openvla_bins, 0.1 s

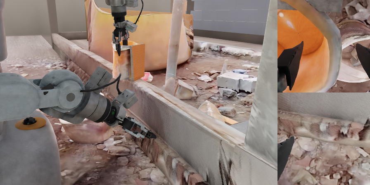R 22 117 702, 66 41 63, 58 26 -77, 92. L -79 -197 1129, 5 89 44, -40 42 -81, 66. Camera 611, 1 -95 -32

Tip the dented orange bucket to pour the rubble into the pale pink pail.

128 128 128 128 128 128 255 126 116 121 128 127 128 194
